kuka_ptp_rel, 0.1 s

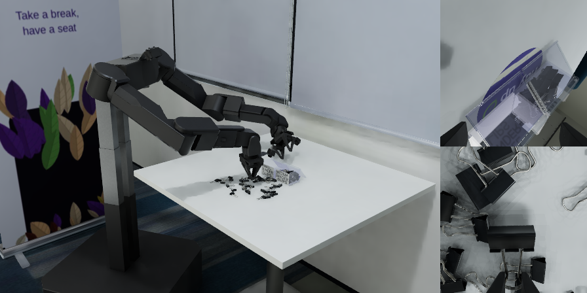R joints -64 8 85 -62 -70 -13 75, 518 3 38, 5 5 -100, 67 -75 -1, 10. L joints 45 -29 -29 49 113 35 -58, 598 263 58, 40 -72 -56, 62 -24 75, 60. Camera 987 -1670 802, -32 88 -34, 94 34 0

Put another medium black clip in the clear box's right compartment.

R: PTP_REL {A1 -0.97, A2 0.20, A3 1.08, A4 -0.45, A5 -2.08, A6 -0.19, A7 -0.94}
R: GRIP(0.3)
L: GRIP(60.5)
